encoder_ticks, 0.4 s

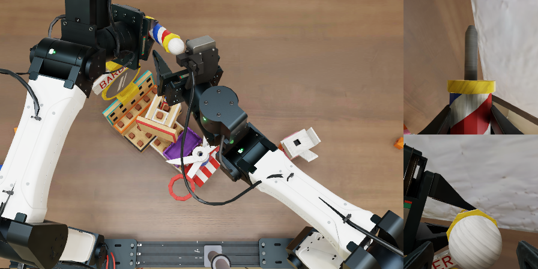R joints 44 82 57 24 16 15, 369 44 330, 88 47 -4, 45 -86 -23, 70. L joints -14 93 97 -45 17 -89, 427 91 313, 63 -45 -63, 63 -18 75, 30. Camera 32 -2 896, 29 -1 -96, 0 -100 1
2548,2983,2692,2316,2229,2214,70,1890,3107,3147,1538,2237,1035,30

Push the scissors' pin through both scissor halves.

2546,2986,2711,2323,2226,2216,71,1890,3107,3147,1539,2237,1035,15
